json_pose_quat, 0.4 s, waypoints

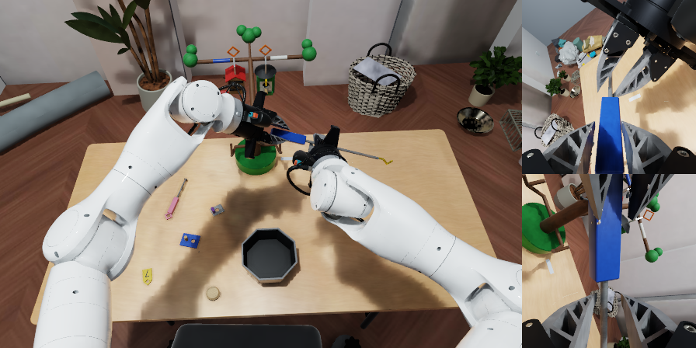R 597 -129 259, 88 12 -46, 48 -29 83, 22. L 597 -59 282, 20 -76 -62, -84 19 -50, 22. Camera 5 -15 974, 57 1 -82, 1 -100 -1
{"right": {"position": [0.597, -0.129, 0.259], "rotation": [0.266, 0.668, 0.534, 0.445], "gripper": 0.022}, "left": {"position": [0.597, -0.059, 0.282], "rotation": [0.133, 0.483, -0.759, 0.416], "gripper": 0.022}}

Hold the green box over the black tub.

{"right": {"position": [0.547, -0.139, 0.269], "rotation": [0.265, 0.671, 0.529, 0.447], "gripper": 0.024}, "left": {"position": [0.603, -0.045, 0.284], "rotation": [0.064, 0.500, -0.747, 0.434], "gripper": 0.000}}
